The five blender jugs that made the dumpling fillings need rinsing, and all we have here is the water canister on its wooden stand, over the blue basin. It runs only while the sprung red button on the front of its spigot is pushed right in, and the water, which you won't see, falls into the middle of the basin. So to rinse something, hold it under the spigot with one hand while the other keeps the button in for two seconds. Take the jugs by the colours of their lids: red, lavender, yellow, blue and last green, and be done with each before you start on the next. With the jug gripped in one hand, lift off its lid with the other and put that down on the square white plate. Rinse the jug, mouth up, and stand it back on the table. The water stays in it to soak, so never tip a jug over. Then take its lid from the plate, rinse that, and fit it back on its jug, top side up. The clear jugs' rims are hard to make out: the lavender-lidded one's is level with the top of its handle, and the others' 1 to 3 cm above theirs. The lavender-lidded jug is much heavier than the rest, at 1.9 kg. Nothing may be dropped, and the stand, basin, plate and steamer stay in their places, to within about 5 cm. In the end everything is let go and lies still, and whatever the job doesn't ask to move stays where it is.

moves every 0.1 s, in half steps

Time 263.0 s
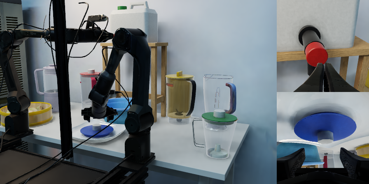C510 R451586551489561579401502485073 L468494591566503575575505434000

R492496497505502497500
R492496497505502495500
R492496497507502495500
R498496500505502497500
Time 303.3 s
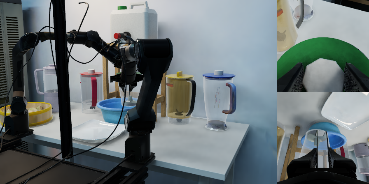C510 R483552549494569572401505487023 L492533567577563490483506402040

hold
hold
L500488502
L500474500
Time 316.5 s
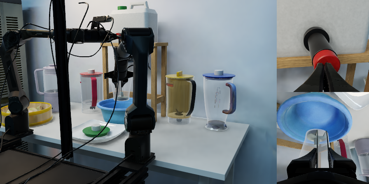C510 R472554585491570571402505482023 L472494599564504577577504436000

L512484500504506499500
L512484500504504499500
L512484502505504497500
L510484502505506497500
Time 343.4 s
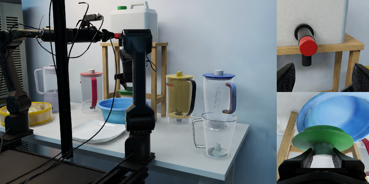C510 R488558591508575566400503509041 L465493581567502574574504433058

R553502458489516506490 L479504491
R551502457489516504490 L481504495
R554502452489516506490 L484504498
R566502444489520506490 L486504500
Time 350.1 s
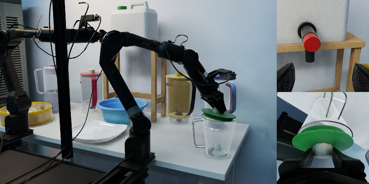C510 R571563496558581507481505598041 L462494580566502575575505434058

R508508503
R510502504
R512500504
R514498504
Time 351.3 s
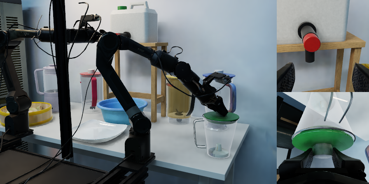C510 R574564497573568510481505598041 L462494580566502575575505434058

R488508498
R490510498
R490510498
R490510498
R490510500
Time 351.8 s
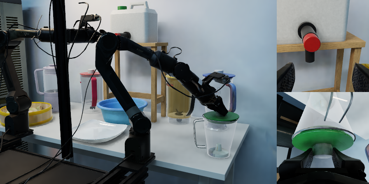C510 R574564497574567510482505598041 L462494580566502575575505434058

R490510498
R490510498
R492510499
R494508499
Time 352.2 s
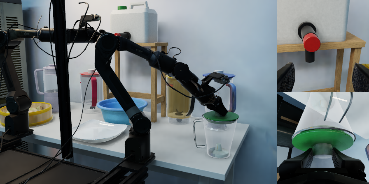C510 R574564496574567510482505598041 L462494580566502575575505434058

R494508499
R494508499
R494508499
R496508499
R496506499
R496506499
R498506500
R498504500
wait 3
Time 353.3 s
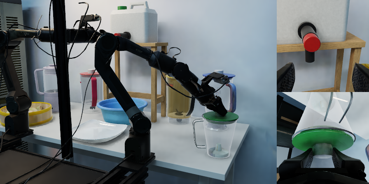C510 R573564496574567510482505598041 L462494580566502575575505434058

R500502500500500500526
R500504500500500502526
R502500500500500500522
R510486502499498494500
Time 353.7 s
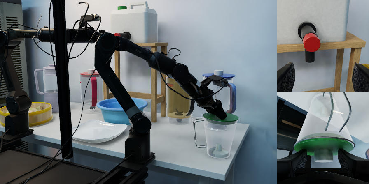C510 R571567496571570509482505598065 L462494580566502575575505434058

R508476503499498494500
R504470501
R496452499
R492432499501500494500
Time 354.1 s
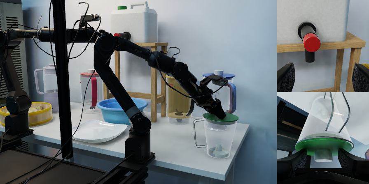C510 R570566495569572509481506598065 L462494580566502575575505434058

R482410497503500492500
R476398498504502490500
R466396497504500490500
R462396494504502490500
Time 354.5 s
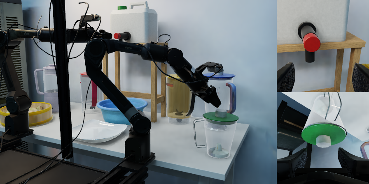C510 R565554495569572508481507598065 L462494580566502575575505434058

R464406494504502490500
R468414497504500490500
R476430498504500490500
R484440499504500490500
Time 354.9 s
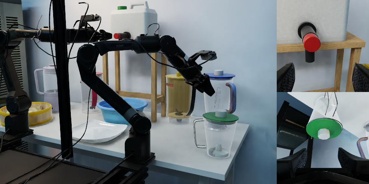C510 R559545493569572508481507598065 L462494580566502575575505434058

R493454503504500488500
R499462504504500488500
R503468505506500489500
R504468503506500489500
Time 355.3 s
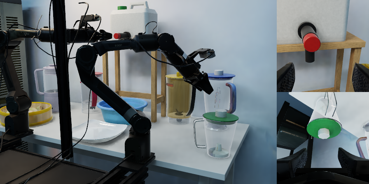C510 R558544493569572508481507598065 L462494580566502575575505434058

R506468503506500489500
R506468503504500488500
R506474503504500490500
R504482501503502492500
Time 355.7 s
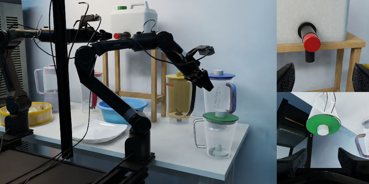C510 R558541494571570509481506598065 L462494580566502575575505434058

R504490501
R504492501
R504496501
hold
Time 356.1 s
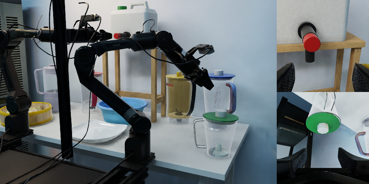C510 R559540494572569510482506598065 L462494580566502575575505434058

hold
hold
hold
hold
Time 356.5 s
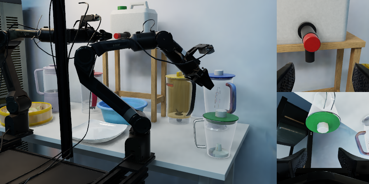C510 R559540494572568510482505598065 L462494580566502575575505434058

hold
hold
hold
hold
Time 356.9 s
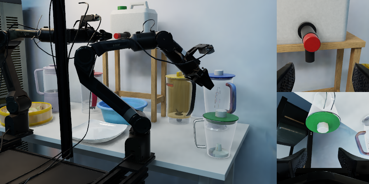C510 R559540494572568510482505598065 L462494580566502575575505434058

hold
hold
hold
hold
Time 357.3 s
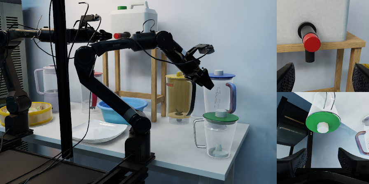C510 R559540494572568510482505598065 L462494580566502575575505434058

hold
hold
hold
hold
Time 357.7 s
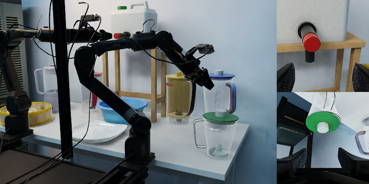C510 R559540494572568510482505598065 L462494580566502575575505434058

done
